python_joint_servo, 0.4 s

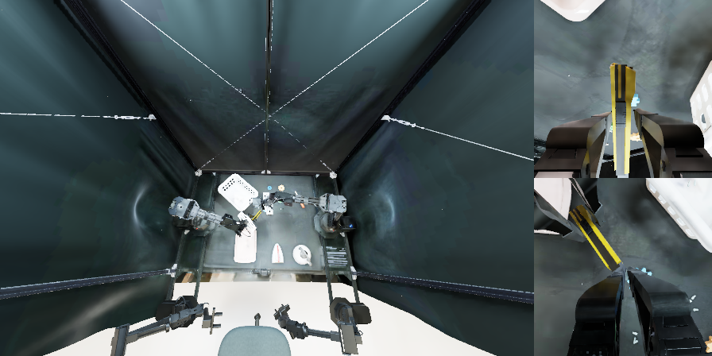R joints -14 12 3 12 51 -27, 72 23 164, -7 43 -90, 99 16 0, 1. L joints -13 2 33 43 44 92, 18 73 107, 41 -40 -82, 70 71 0, 20. Camera -241 1 1259, 45 -1 -89, 1 -100 2
right.servo_j([-0.240, 0.211, 0.045, 0.212, 0.890, -0.477])
right.gripper.move(0.001)
left.servo_j([-0.219, 0.028, 0.583, 0.747, 0.762, 1.609])
left.gripper.move(0.020)

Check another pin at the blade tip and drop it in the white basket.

right.servo_j([-0.253, 0.240, 0.000, 0.213, 0.887, -0.466])
right.gripper.move(0.000)
left.gripper.move(0.000)
